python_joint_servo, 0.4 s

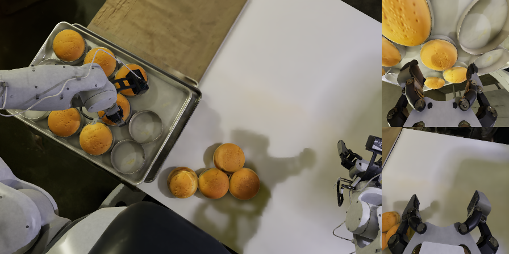R joints 23 -21 -44 -97 8 11 5, 553 -349 179, 78 21 -59, 24 -97 -2, 119. L joints -12 -17 34 -119 5 15 -61, 290 323 104, -1 0 -100, -50 -86 0, 100. Camera 227 11 1155, 13 8 -99, 52 -85 0
right.servo_j([0.403, -0.372, -0.772, -1.700, 0.143, 0.190, 0.088])
right.gripper.move(0.119)
left.servo_j([-0.216, -0.296, 0.587, -2.072, 0.084, 0.260, -1.070])
left.gripper.move(0.100)

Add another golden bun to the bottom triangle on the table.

right.gripper.move(0.120)
left.servo_j([-0.223, -0.270, 0.591, -2.057, 0.095, 0.225, -1.077])
